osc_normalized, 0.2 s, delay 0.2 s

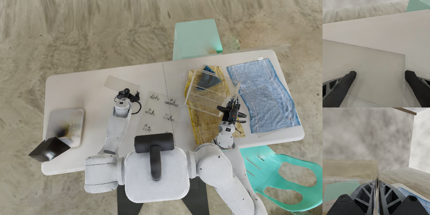R 336 -437 307, 90 -43 3, -43 -90 2, 3. L 540 147 11, 75 -14 -64, -19 -98 -1, 82. Camera -31 -19 1291, 32 -2 -95, -9 -100 -1

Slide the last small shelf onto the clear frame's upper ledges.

[0.000, 0.000, 0.000, 0.000, 0.000, 0.000, 1.00, 0.032, -0.010, 0.114, 0.003, 0.037, 0.019, -1.00]
